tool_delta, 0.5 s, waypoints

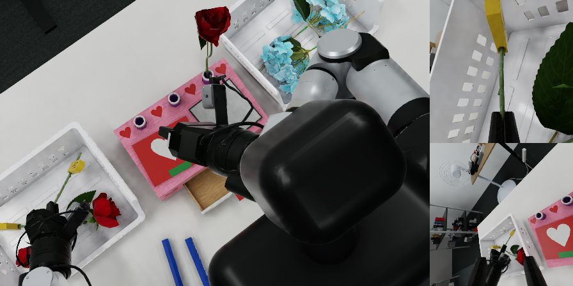R -76 969 207, -73 56 39, 66 73 19, 42. L -395 1281 84, -20 58 79, 64 69 -34, 4. Camera 1354, 0 98 19, 100 0 0

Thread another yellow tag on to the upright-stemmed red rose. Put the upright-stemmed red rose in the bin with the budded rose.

R500500500500500500501 L496504507501499500524
